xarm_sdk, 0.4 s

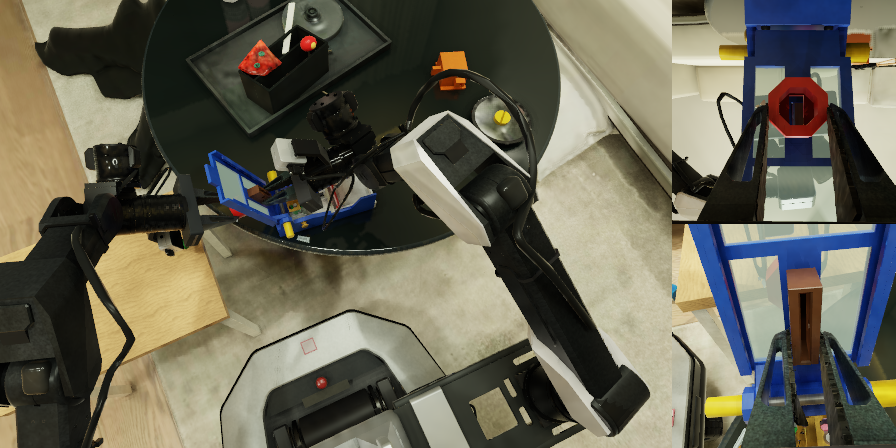R 461 -37 103, 9 93 -36, 99 -12 -7, 14. L 465 28 108, -7 -87 -49, 100 -8 0, 34. Camera 157 -33 742, 31 -13 -94, -39 -92 0
right.set_servo_cartesian([461.5, -37.4, 102.9, -169.7, -68.4, 73.4])
right.set_gripper_position(120)
left.set_servo_cartesian([464.5, 28.1, 107.9, -179.7, 60.5, 85.5])
left.set_gripper_position(283)

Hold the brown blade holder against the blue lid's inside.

right.set_servo_cartesian([461.6, -37.3, 102.9, -169.9, -68.4, 73.5])
right.set_gripper_position(2)
left.set_servo_cartesian([466.6, 23.7, 110.1, -179.8, 60.9, 85.1])
left.set_gripper_position(175)
